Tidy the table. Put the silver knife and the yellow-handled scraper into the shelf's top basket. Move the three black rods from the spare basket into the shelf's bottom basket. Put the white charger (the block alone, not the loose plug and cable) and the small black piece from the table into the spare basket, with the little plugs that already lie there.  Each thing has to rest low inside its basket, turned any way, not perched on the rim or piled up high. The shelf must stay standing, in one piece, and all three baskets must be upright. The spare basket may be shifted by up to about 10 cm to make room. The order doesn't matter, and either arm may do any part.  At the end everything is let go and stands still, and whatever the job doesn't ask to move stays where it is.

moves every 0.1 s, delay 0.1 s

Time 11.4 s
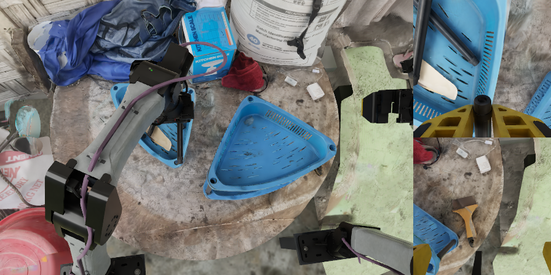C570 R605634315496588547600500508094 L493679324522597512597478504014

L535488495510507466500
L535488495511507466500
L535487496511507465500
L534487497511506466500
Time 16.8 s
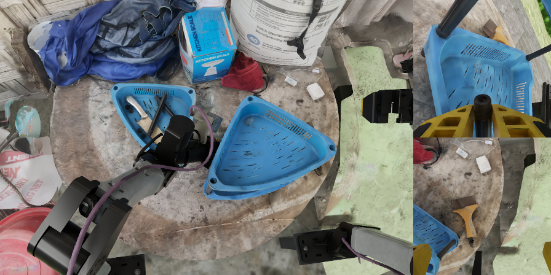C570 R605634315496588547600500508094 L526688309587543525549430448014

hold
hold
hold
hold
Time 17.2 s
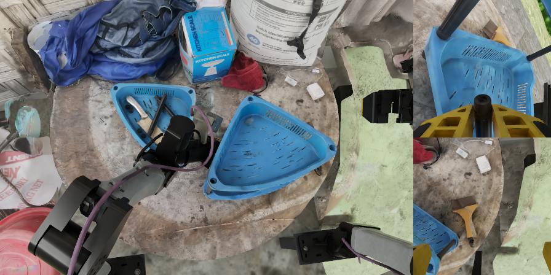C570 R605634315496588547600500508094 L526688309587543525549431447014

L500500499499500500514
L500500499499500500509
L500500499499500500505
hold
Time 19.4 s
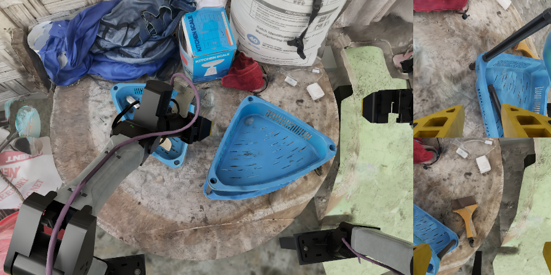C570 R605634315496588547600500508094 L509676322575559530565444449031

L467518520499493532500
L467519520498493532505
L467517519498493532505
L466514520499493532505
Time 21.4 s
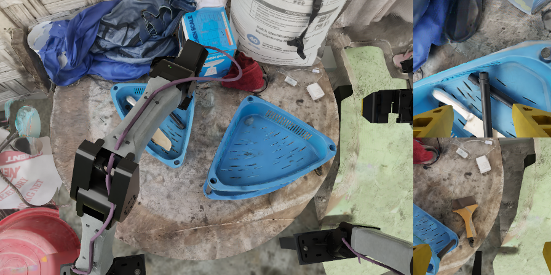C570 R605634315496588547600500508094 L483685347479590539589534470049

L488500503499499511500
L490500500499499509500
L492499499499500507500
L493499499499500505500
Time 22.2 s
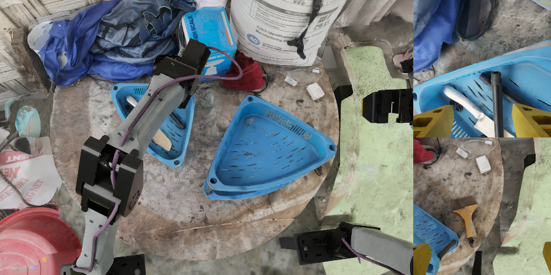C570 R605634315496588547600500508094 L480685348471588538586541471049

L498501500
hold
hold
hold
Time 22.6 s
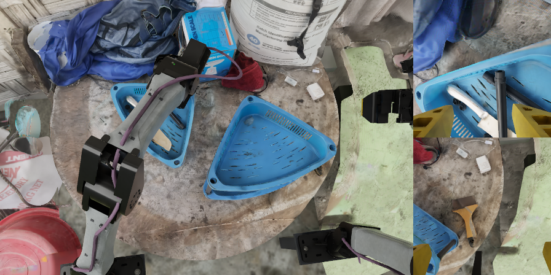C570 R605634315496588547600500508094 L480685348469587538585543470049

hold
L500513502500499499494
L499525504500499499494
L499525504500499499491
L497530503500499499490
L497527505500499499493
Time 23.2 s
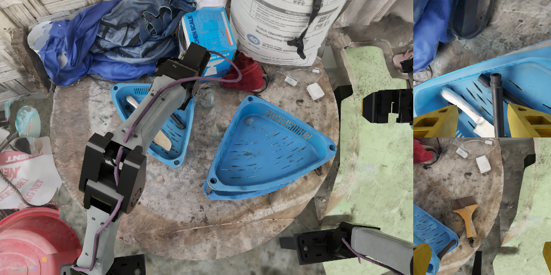C570 R605634315496588547600500508094 L480690349468587537585543470039

L497524505
L498519505
L498518503
L497515503
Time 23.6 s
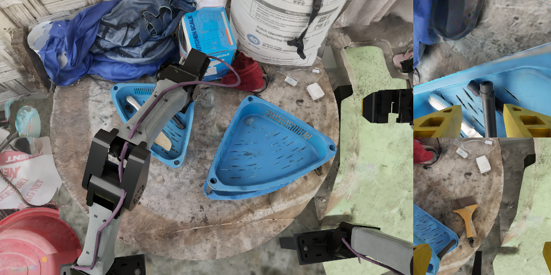C570 R605634315496588547600500508094 L480695349468587537585543470034

L497516503
L496516502
L495516502
L495516502
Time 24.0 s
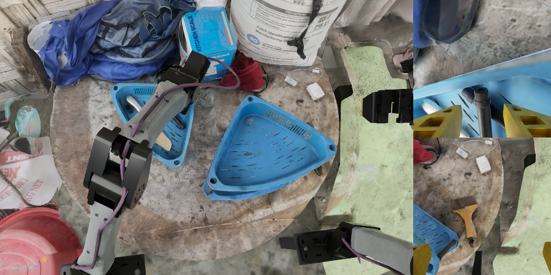C570 R605634315496588547600500508094 L480698350469587538585543470034

L495515502
L495512501
L494509500
L494507500
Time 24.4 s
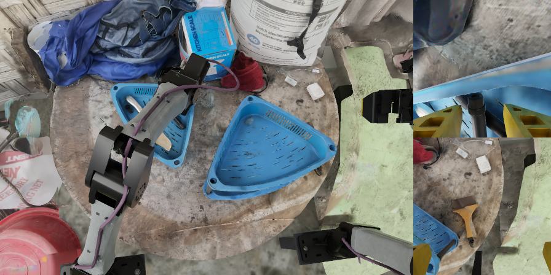C570 R605634315496588547600500508094 L480701350469587538585544470034

L494507500
L494506500
L494506500
L495505500
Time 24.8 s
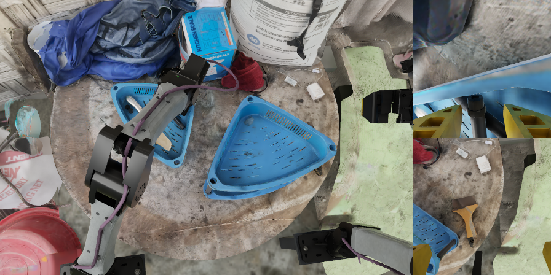C570 R605634315496588547600500508094 L480701350469587538585544470034

L498503500
hold
L502501499
L502500500
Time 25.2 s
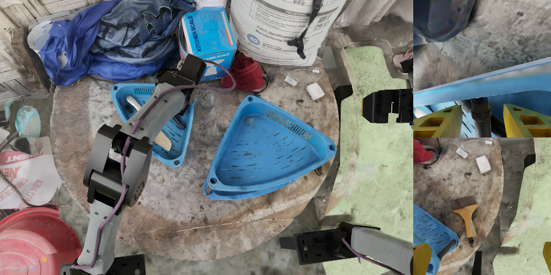C570 R605634315496588547600500508094 L478702350468587537585543471034

hold
hold
hold
L501499500500500500494
L501499500500500500494
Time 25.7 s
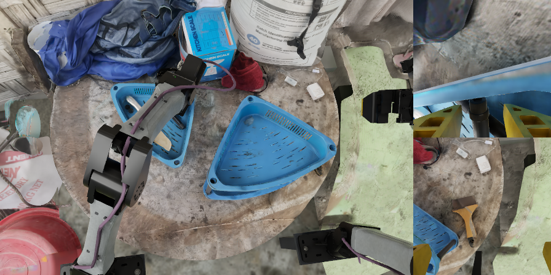C570 R605634315496588547600500508094 L479703350469588537586543471032

L501499500500500500488
L501499500500501500488
L501499500500501500488
L501499500500500500489
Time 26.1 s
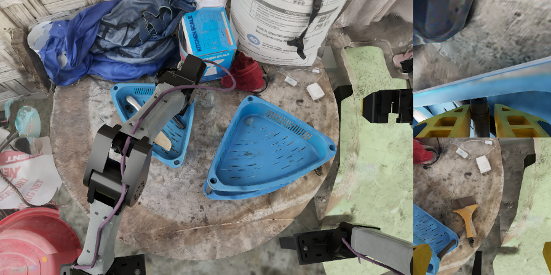C570 R605634315496588547600500508094 L479703350469588537585543470017

L501499500501500500491
L500499500501500500492
L500499500501500500495
L499499500500500500495
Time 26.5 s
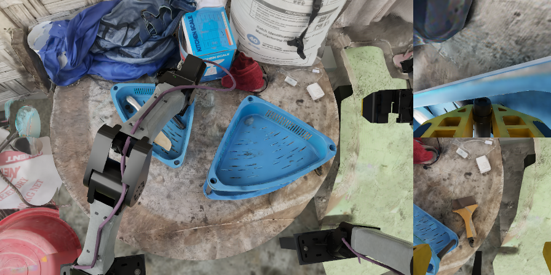C570 R605634315496588547600500508094 L479703350469588537585543470014

L505487496500500500504
L511475491
L516464486500499498500
L522452483501499495500
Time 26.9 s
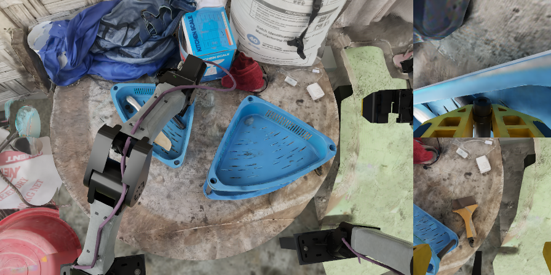C570 R605634315496588547600500508094 L479702349469588535585543469014

L525446481502498488500
L526444479501497481500
L524450478500496475500
L524459477498496472500
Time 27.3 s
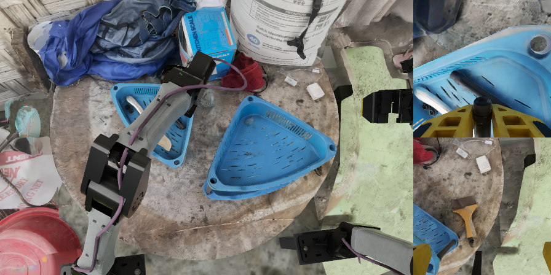C570 R605634315496588547600500508094 L487690343480592535590531469014

L524468475496497470500
L524474473494497470500
L524476475494497469500
L524473478496497468500
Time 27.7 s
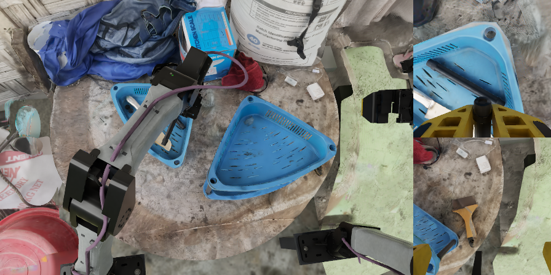C570 R605634315496588547600500508094 L493684337501595531595509469014

L525471480497497468500
L527470481498497467500
L528471483499497467500
L528474483498497466500
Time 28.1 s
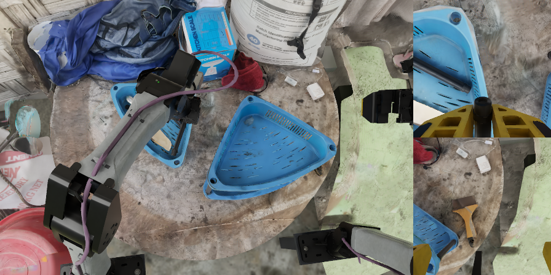C570 R605634315496588547600500508094 L499680328529592525594478473014

L528477484498497466500
L528478485499497466500
L528481486500498466500
L527481490501498468500
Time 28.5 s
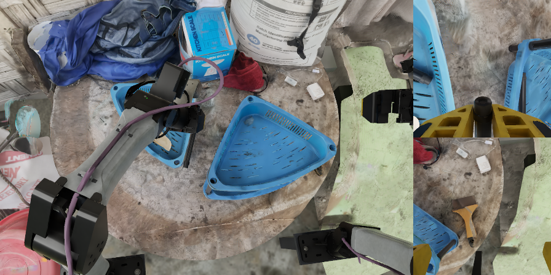C570 R605634315496588547600500508094 L504680322550584521586455478014

L524480496502498473500
L521480500503499477500
L517481501504499480500
L514482500504499483500
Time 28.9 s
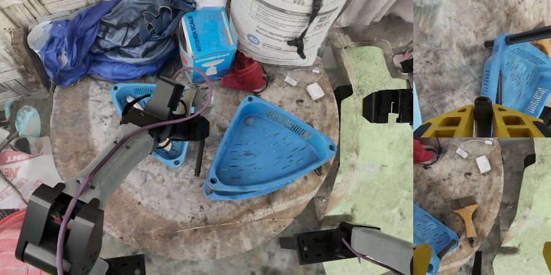C570 R605634315496588547600500508094 L509682318566573520575437482014

L511483500504499485500
L511482501504499486500
L511483501504500486500
L510484500504500487500
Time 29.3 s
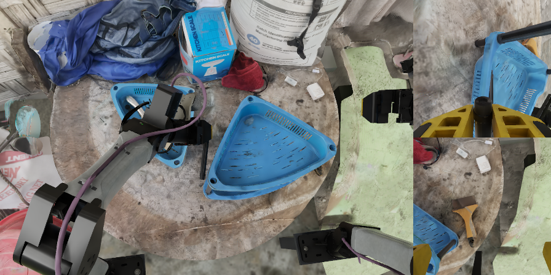C570 R605634315496588547600500508094 L511684316572566520569430483014

L508483501504500489500
L507481502504500491500
L506479504505501493500
L505480503504501494500
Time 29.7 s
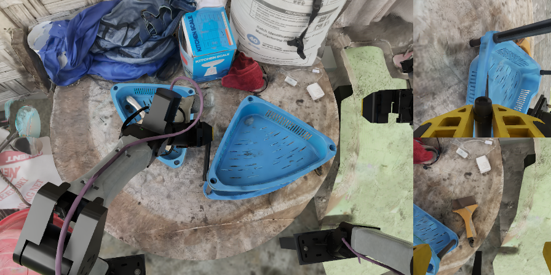C570 R605634315496588547600500508094 L513684316576562521565426484014

L504482502504501495500
L503482502504501495500
L503484502503501496500
L501489501502500497500
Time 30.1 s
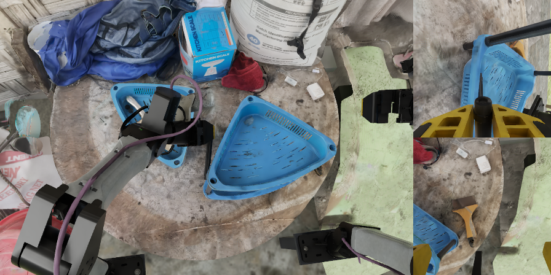C570 R605634315496588547600500508094 L513681316578559522563424482014

L500496501
hold
hold
hold
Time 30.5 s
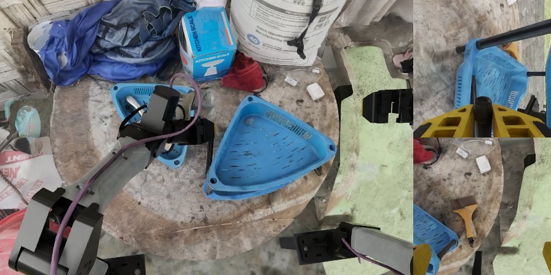C570 R605634315496588547600500508094 L514679316579557523561423481014

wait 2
L508508496501500501500
L517514492
L516514493
L520515492504501501500
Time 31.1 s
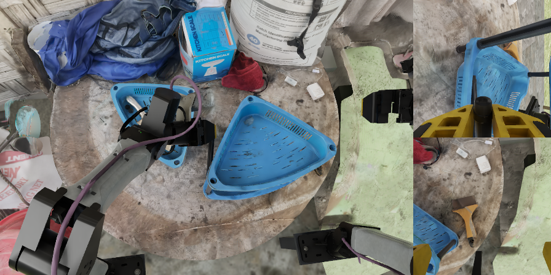C570 R605634315496588547600500508094 L515681315579557523561423481014

L518516495506500501500
L518519495506500501500
L514516498504500501500
L513514501509501500500
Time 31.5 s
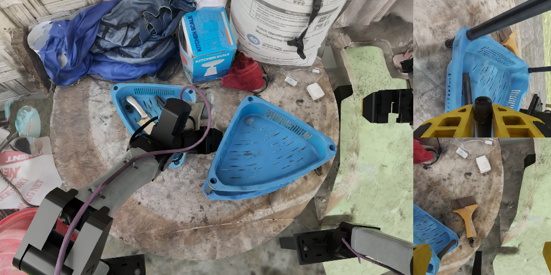C570 R605634315496588547600500508094 L520683312580555524559423476014

L511514501512502500500
L511515498512503501500
L512513499515505500500
L512510501519506500500
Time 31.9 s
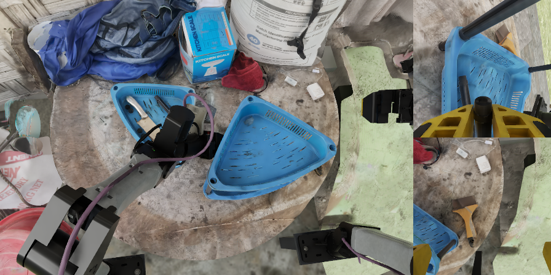C570 R605634315496588547600500508094 L523685311582550527557425467014

L510510501517505500500
L511509500519506500500
L512508500521506499500
L510508500518505500500
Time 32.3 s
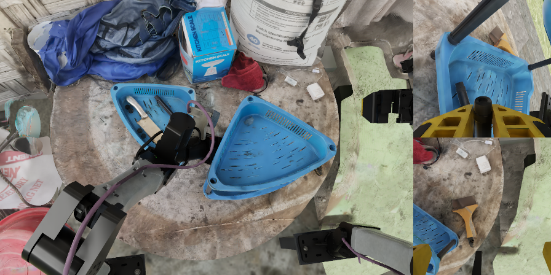C570 R605634315496588547600500508094 L525685311585545530553429455014

L508507501512503501500
L506505503508502501500
L504506502506501502500
L504508501504501502500
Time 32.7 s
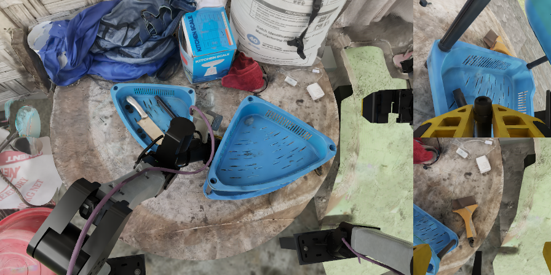C570 R605634315496588547600500508094 L526685311586540531551433446014

L503510500502500503500
L503509500
L501506500
L500503500
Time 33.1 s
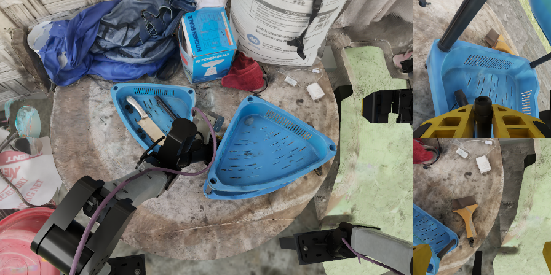C570 R605634315496588547600500508094 L527687311586541532552435444014

hold
L500501500500500500514
L500500500500500500509
L500500500500500500505
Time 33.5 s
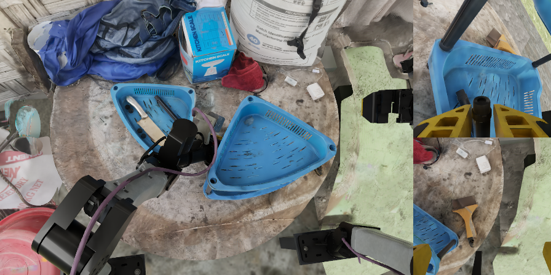C570 R605634315496588547600500508094 L527687311585541532552436444025

hold
hold
hold
hold
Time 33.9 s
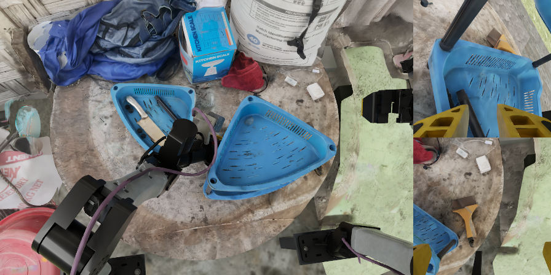C570 R605634315496588547600500508094 L527687311585541532552436444023

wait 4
L491492504
L481485508
L473477511
L467467514
L467465515498499500500
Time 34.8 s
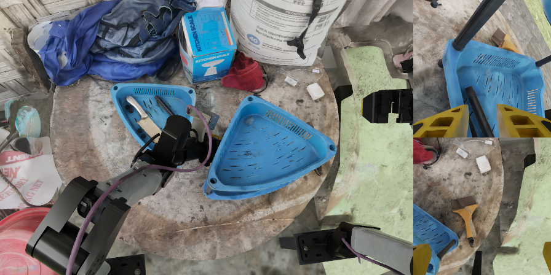C570 R605634315496588547600500508094 L522686313584543533554436445023

L468469515495497501500
L470481512490492504506
L472491510486488507506
L474498508483485509506
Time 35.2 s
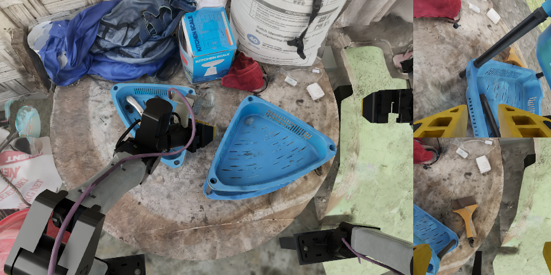C570 R605634315496588547600500508094 L512679319581545537558436450027

L474500510482482510500
L472500512482479510500
L470501512482477510500
L470501512482477510505
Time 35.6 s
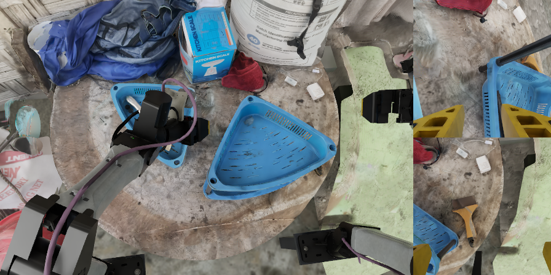C570 R605634315496588547600500508094 L507680322571558540571437468031

L469501512482476510505
L468502512482476510505
L468507511481476511500
L467512510479476511500
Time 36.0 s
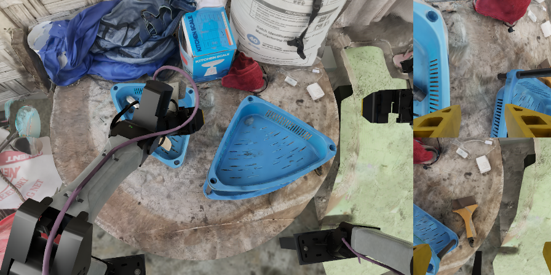C570 R605634315496588547600500508094 L501679326556569545580441491037

L467515508478476512500
L466514507479475512505
L466512506479475512505
L466512504479475512505
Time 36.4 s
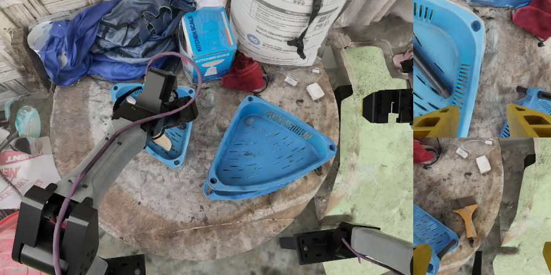C570 R605634315496588547600500508094 L495681331540581542585450515041

L465512504479475512500
L471510498483481509500
L472509496484482508500
L474508495485483508500
